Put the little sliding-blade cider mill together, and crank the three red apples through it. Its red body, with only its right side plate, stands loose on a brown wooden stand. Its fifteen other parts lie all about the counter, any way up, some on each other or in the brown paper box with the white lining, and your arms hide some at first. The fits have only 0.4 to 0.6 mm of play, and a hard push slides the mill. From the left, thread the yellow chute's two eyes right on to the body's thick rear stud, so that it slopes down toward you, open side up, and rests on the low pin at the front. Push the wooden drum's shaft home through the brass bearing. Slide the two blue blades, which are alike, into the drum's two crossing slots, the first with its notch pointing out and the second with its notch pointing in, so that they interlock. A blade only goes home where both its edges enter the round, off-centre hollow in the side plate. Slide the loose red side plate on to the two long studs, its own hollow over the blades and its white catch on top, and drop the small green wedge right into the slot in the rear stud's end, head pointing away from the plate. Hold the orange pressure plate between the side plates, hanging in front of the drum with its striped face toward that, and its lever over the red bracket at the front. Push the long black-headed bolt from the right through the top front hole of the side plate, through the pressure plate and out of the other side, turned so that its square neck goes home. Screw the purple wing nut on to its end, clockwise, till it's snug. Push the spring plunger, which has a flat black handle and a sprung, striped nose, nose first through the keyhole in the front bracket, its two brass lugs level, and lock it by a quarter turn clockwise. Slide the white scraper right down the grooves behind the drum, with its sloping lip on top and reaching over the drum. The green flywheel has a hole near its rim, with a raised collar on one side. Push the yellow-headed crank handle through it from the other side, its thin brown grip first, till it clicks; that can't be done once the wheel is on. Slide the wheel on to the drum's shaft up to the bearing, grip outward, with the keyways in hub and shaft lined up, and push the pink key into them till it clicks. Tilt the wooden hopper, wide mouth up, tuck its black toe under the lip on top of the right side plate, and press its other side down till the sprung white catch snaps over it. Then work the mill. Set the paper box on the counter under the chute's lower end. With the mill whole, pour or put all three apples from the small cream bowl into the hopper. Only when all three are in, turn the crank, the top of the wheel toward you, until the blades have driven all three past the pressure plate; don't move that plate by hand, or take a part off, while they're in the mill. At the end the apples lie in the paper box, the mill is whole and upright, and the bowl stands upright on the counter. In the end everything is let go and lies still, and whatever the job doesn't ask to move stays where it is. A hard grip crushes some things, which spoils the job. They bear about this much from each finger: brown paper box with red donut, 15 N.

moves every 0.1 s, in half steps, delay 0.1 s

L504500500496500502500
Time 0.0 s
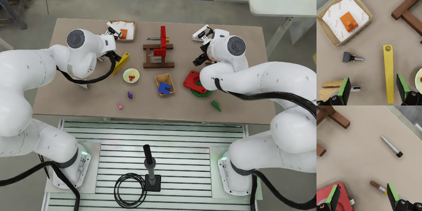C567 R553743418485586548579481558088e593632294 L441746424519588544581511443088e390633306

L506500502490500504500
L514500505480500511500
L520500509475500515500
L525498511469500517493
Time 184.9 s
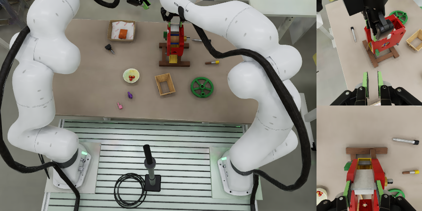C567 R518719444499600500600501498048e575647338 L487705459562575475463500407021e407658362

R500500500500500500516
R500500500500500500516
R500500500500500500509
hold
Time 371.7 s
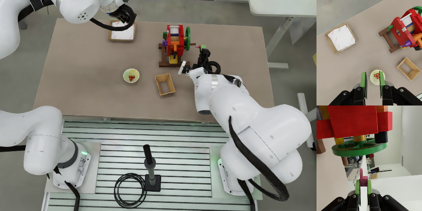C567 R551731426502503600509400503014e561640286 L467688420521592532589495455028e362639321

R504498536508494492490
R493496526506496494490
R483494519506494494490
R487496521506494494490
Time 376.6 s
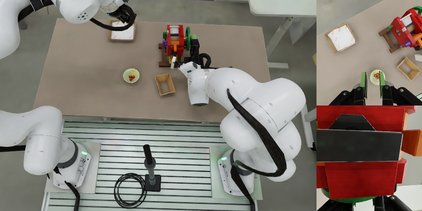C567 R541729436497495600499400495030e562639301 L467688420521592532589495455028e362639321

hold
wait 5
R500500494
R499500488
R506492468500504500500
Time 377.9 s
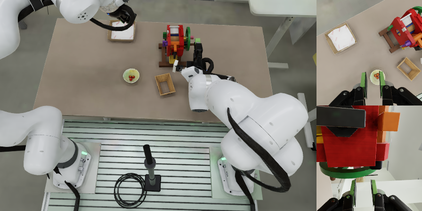C567 R546724427506495600497400495030e561640287 L467688420521592532589495455028e362639321

R513462443484528499500
R502480450478526499490
R488490455476522497490
R476504455472516495492
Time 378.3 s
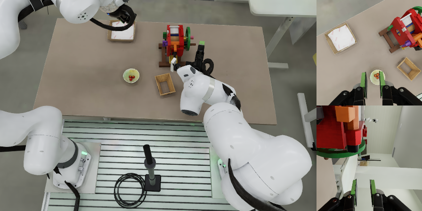C567 R547717415526507596495401509020e561646264 L467688420521592532589495455028e362639321

R474510455472514495500
R464518452468512496500
R458522448466510496500
R454528448466508496500
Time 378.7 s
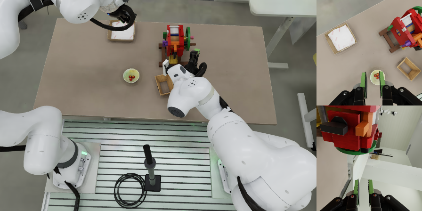C567 R540721405534526590493405531019e568645260 L467688420521592532589495455028e362639321

R456530452468506494500
R466526466476504495500
R464526466476502497500
R460532460472500495500
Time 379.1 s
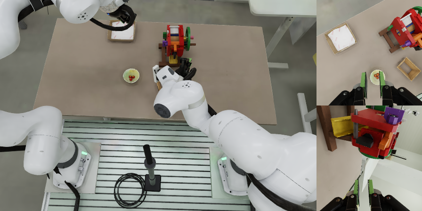C567 R533725398538540584491412546019e574641264 L467688420521592532589495455028e362639321

R462530460474502495500
R462528462476502495500
R460538460472498495500
R460536458474498497500
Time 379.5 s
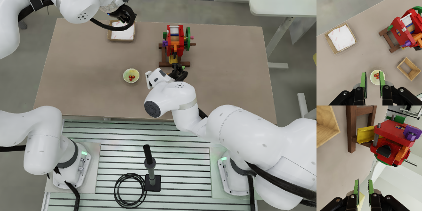C567 R524733389539555574487424563019e576638272 L467688420521592532589495455028e362639321

R462532458474498495500
R460538456472496495500
R460538458474496495500
R466534462476496497500
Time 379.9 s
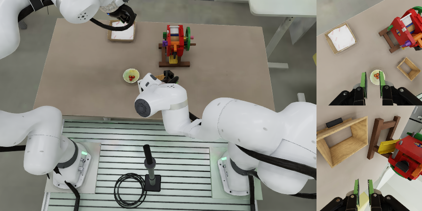C567 R517740381540566564483436575019e576635282 L467688420521592532589495455028e362639321

R470534461478496497500
R472528467482496497500
R477522473486498497500
R483516483488498499500
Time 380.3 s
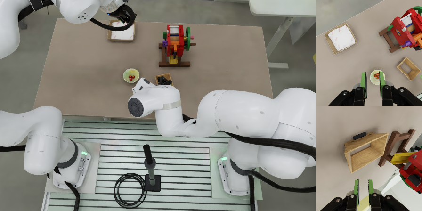C567 R512745375540572557481445582019e575634289 L467688420521592532589495455028e362639321

R487514487490498498500
R489512486490498498500
R489514484492498500500
R489510488492498500500
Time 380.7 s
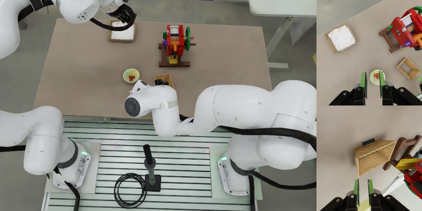C567 R510748372540575553479451584019e575634294 L467688420521592532589495455028e362639321

R491510488492498498500
R489512486492498498500
R489510488492500500500
R494506492
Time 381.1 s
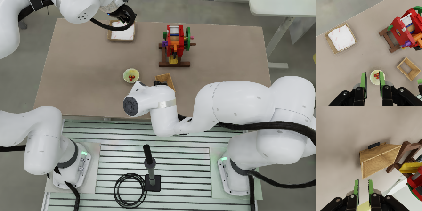C567 R508750370540577551478454586019e575634297 L467688420521592532589495455028e362639321

R498504496
hold
hold
hold
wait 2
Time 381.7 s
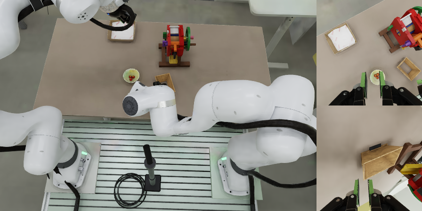C567 R508750369540577550478455587019e575634298 L467688420521592532589495455028e362639321

hold
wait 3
R502506506
R506514510
R511524518
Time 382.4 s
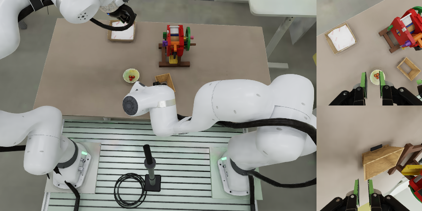C567 R508751369540578549478456587019e575634299 L467688420521592532589495455028e362639321

R513528519
R511524518
R509516514
R506512510
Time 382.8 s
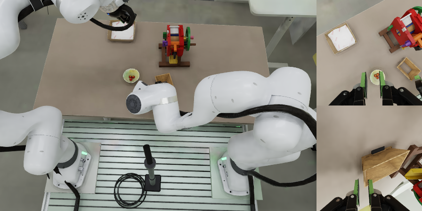C567 R510756373540578549478456587019e575635305 L467688420521592532589495455028e362639321

R506512510
R506514510
R507512512
R504508508
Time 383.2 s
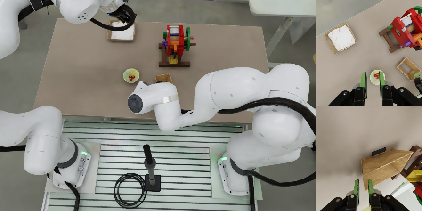C567 R512758374540578549478456587019e575635308 L467688420521592532589495455028e362639321

R502506506
R502508506
R502506506
R502504504
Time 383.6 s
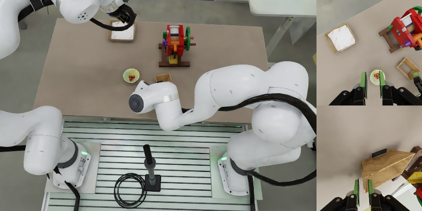C567 R512760375540578549478456587019e575636310 L467688420521592532589495455028e362639321

hold
hold
hold
R500498502502498500481
R502500500502498500481
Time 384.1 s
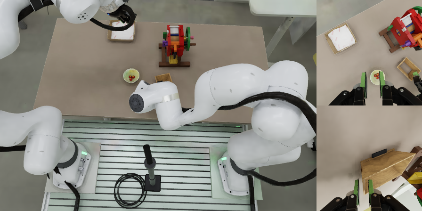C567 R512760375539578549478456587015e575636310 L467688420521592532589495455028e362639321

R502500500502498500485
R500498500500500500495
hold
hold
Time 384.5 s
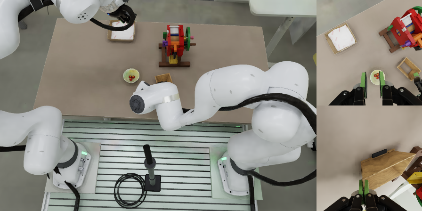C567 R512760375539577550478455587004e575636309 L467688420521592532589495455028e362639321

hold
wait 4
R500496500
R500490500
R500468500
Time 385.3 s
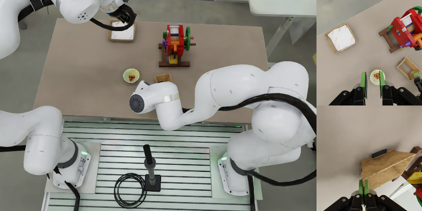C567 R512760375539578549478456587004e575635308 L467688420521592532589495455028e362639321

R500450500
R500446498
R500456496
R502482498
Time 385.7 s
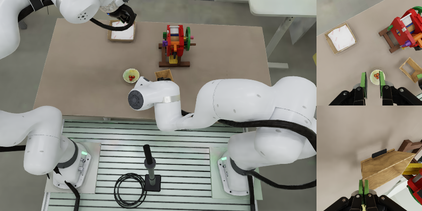C567 R512750375539577550478456587004e575634296 L467688420521592532589495455028e362639321

R500496502
hold
hold
hold
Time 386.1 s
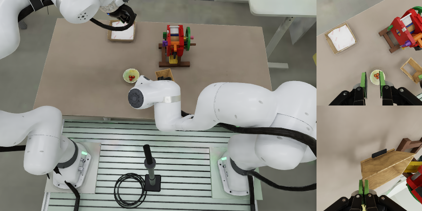C567 R513749375540578549478456587004e575634293 L467688420521592532589495455028e362639321

hold
hold
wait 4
R500498498500504502497
R498496498498510504497
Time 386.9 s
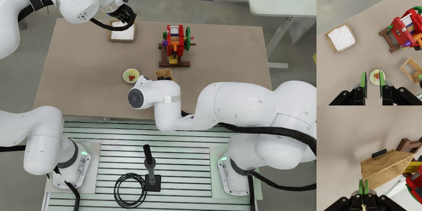C567 R512749376539578549478456587004e575634294 L467688420521592532589495455028e362639321

R492492496496520510497
R490490494495530514497
R488488495495532516497
R488488495495534516497
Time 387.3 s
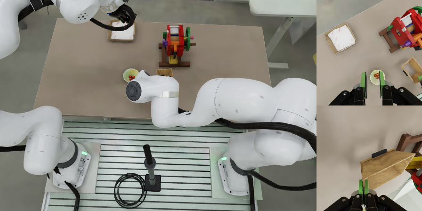C567 R511748375540582542496456590004e575634296 L467688420521592532589495455028e362639321

R488486495495534516497
R490486494495534514497
R490486496495534514497
R490486494495536514497
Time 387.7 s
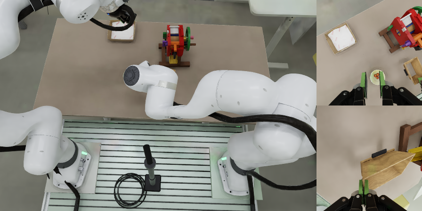C567 R508745374538588529524460589004e575634299 L467688420521592532589495455028e362639321

R492484496493536514497
R492482496493534514497
R492482496493534512497
R492482496495536512497
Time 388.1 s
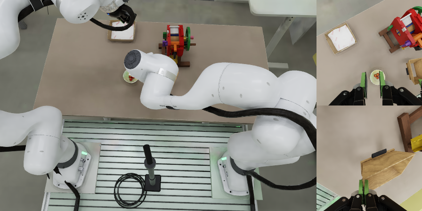C567 R506742374534593515553468579004e576634302 L467688420521592532589495455028e362639321

R492480498492536510497
R494480500492536510497
R494478498490536510497
R494478500491536512497
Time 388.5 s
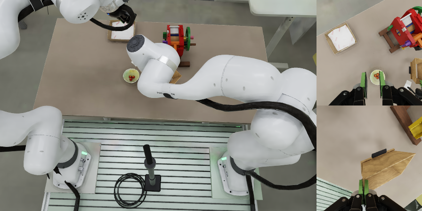C567 R505738374529596503572476565004e576634304 L467688420521592532589495455028e362639321

R494476500490536510497
R496476502490534508497
R494476502490534508497
R494476506490536508497
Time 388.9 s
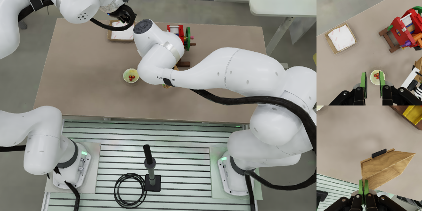C567 R504733375520597489590486542004e577635307 L467688420521592532589495455028e362639321

R496476508488536509497
R496474508488536509497
R496474510488536507497
R496472508488536507497
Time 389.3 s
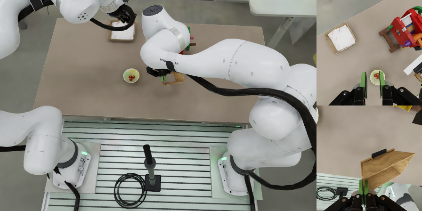C567 R504729377512597479598493520004e579635309 L467688420521592532589495455028e362639321

R495472512488536507497
R499472516488534507497
R499472516486534507497
R499470518486536507497
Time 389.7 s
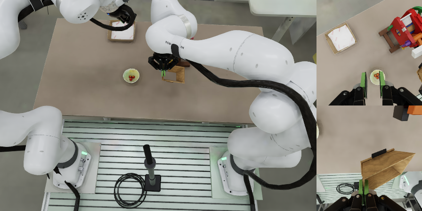C567 R504724381501595470600497494004e580635313 L467688420521592532589495455028e362639321

R499470522486534505497
R499470522486534505497
R499470524484534505497
R503468528484534507497
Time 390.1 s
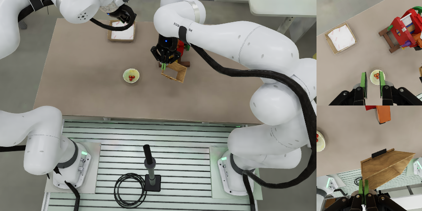C567 R504719386489592462595499468004e582636317 L467688420521592532589495455028e362639321

R501468530484534505497
R502470534486536505497
R504470536484534505497
R504470538484534505497
